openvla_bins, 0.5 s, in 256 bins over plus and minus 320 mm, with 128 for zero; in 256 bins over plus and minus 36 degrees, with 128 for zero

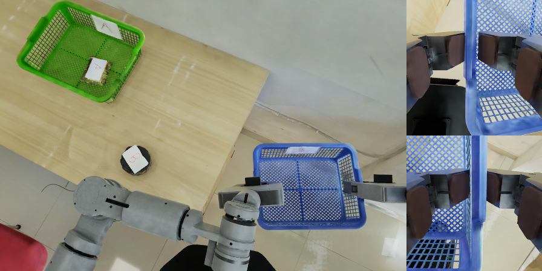R 486 162 1081, -5 7 100, 100 6 4, 16. L 174 163 1064, 22 5 97, 97 -8 -22, 16. Camera 1712, -4 -30 -95

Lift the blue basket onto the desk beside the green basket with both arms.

127 125 119 128 120 137 39 127 120 119 129 126 136 38
